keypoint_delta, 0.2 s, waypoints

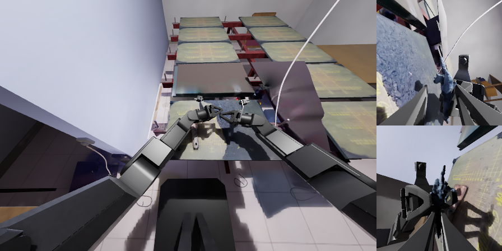R 172 458 339, -92 13 36, 26 91 33, 8. L 159 457 364, 93 14 35, 26 -92 -30, 40. Base. Camera 573, -1 86 52, 100 2 0

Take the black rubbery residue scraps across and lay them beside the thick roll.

R500500500501506502498495498 L502498500503496497500504501 B500500500
